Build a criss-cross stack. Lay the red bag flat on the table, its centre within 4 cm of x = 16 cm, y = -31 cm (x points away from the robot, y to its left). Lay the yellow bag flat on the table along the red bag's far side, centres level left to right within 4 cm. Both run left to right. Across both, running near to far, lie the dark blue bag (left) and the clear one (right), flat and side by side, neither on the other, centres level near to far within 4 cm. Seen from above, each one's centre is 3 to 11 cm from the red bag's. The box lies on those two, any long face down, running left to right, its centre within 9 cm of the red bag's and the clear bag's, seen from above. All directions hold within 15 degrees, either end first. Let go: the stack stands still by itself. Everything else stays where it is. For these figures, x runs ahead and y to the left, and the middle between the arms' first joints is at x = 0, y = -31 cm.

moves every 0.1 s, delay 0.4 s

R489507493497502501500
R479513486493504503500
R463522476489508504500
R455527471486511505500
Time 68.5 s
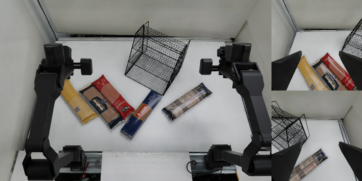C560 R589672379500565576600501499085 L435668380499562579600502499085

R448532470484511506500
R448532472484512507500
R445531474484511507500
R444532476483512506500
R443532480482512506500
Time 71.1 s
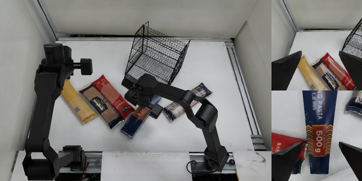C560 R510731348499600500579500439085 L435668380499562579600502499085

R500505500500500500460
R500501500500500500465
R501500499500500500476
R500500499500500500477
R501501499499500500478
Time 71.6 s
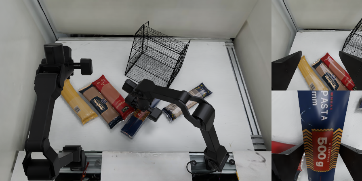C560 R509738349498600500579501439061 L435668380499562579600502499085

R500500500500500500478
R500488500
R501475499
R502455497
R504442494
R519456479500501501490
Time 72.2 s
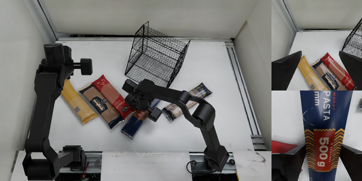C560 R510737349499600500579500439059 L435668380499562579600502499085

R532475465
R547491469500503501490
R556497479501504501490
R562500491501505501490
R562501498501504500490
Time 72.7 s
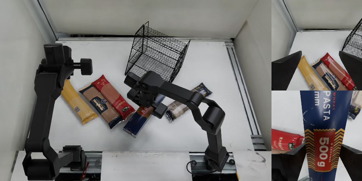C560 R518718341501600499579499438059 L435668380499562579600502499085

R562500504501504500490
R562499508501504500490
R562499509501504501490
R563499509501504500490
R563499509501504500490
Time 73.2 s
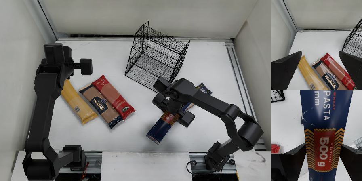C560 R547717336499600500574500432059 L435668380499562579600502499085

R562499509501504500490
R553512508500503500490
R544523507500503500490
R525529505
R511529504
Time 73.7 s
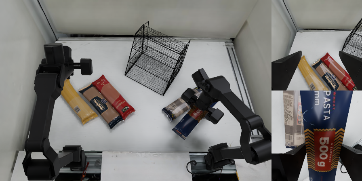C560 R579717340499600500568501427059 L435668380499562579600502499085

R502517502
R500505501
R500498502
R500499502
R500499502
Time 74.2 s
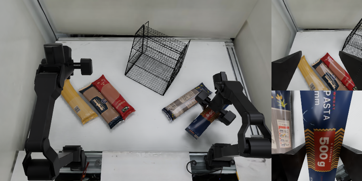C560 R591729342499600500566501425059 L435668380499562579600502499085

R500498502
hold
hold
hold
hold
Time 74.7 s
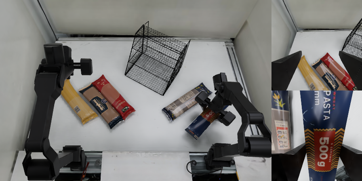C560 R591729342498600500566501425059 L435668380499562579600502499085

R500510500
R499520500
R500523500
R500520501
R500513500500500500528
R500506500500500500528
R500501499500500500524
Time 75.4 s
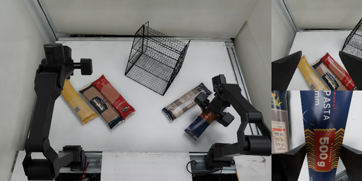C560 R591734342498600501566502425059 L435668380499562579600502499085

hold
hold
hold
hold
hold
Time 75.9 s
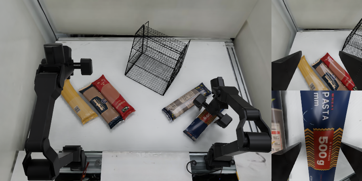C560 R591737342498600501566502425087 L435668380499562579600502499085

hold
R500489500 L506509500496497498500
R500476499 L512518499492493496500
R496459504 L520530499485488494500
R492449508500502500500 L525536499482485492500
R479460525500505500500 L529541498480484491500
R468477538500508500500 L528542498480483491500
R461491545500508500500 L528541498480484491500
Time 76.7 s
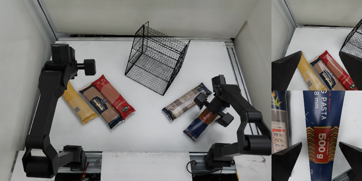C560 R591729342498600501567502426086 L439675379496570571600499507085

R462496545501509501500 L529541498480484491500
R470499535500507501500 L530541498479484491500
R477499527500505500500 L531542498479484491500
R489499514500503500500 L530541497480483491500
R496500504 L530540497480484491500
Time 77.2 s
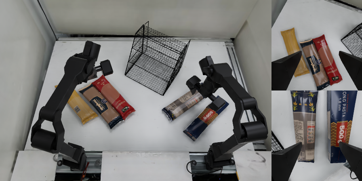C560 R575718360499600500558501418086 L453696378491591540593494537085

L524532498484487493500
L519525499487490494500
L509512500494495497500
L503504501
hold
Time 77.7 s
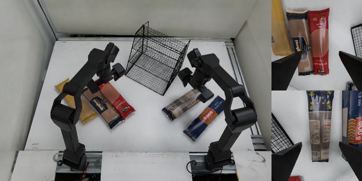C560 R570718366498600500553501415086 L468716375498600504578499562085

hold
R500510500 L499510500
R500521499 L498521501
R500531498 L498530501
R500536498500499500500 L499535501
R500532499 L500531500
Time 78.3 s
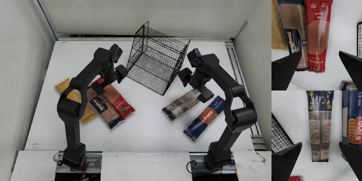C560 R570719366498600500553501415086 L470720375500600499575501566085

R500526500 L500525500
R500521502 L500520501
R500520501 L500519501
R500513501500500500460 L500513501500499500460
R500506500500500500460 L500506500500499500460
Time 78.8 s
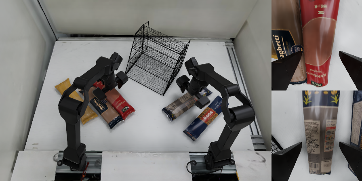C560 R570734365498600501554501416086 L469735375500600499575501566085

R500501500500500500464 L500501500500499500464
R500501500499500500475 L500500500500500500473
R501501499499500499477 L500500500500500500474
R501500500500500500477 L500501500500500500474
R500500500500500500477 L500501500500500500475
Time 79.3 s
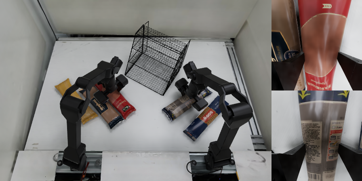C560 R570739366498600501554502416060 L469740375500600499575501566063

hold
R500488499
R500474499
R500455499500499500490 L500486500
R501442499501498500490 L500473500
R505450492501489500490 L505454496501497499490
R508464484501480500490 L510442490501495499490
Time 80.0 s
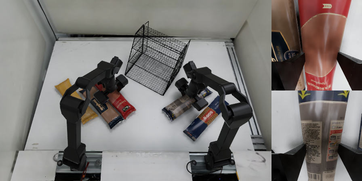C560 R570736365499600499554500416060 L469740375500600499575501566062

R509482481501475500490 L526456474500487499490
R509493481501475500490 L539475461500481499490
R509500481501475499490 L546492453500477499490
R509499481501474499490 L547496453500476499490
R509499481501474499490 L546498453499475499490
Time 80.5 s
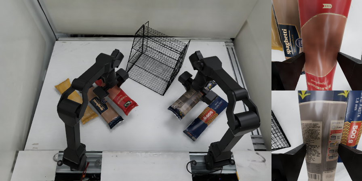C560 R573716360498600500572501431060 L473721371500600499569501572062

R509499481501474500490 L547497453499476498490
R509498481501475500490 L547498453500476498490
R509499482501475499490 L547498453500476499490
R507499486501480499490 L541509460500479499490
R505499489500484500490 L535520467499482499490
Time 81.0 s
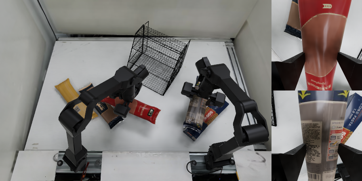C560 R577716351498600499595501469060 L496719347500600499534501594062

R503498495500493500490 L520528481500490500490
R501498499 L511529491500496499490
L503517498
R500498501 L501504500
R500498501 L502497501
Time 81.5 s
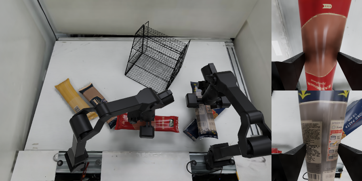C560 R581716344498600499600502500060 L514726328500600499501501600062

L501497500
L501497500
L501498500
hold
hold
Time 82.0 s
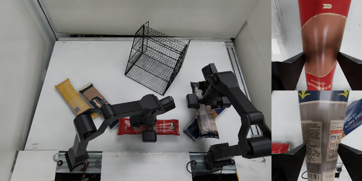C560 R581715345498600499600502499060 L514732328500600499501501600062

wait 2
L501510500
L501520500
L500523500
L500521500
L500513500500500501525
L500506500500500501525
L500501500500500500522
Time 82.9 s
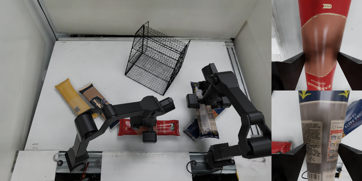C560 R581715345498600499600502499060 L515737328501600499501501600062

L499502500
L498502499
L499501500
L499502500
hold
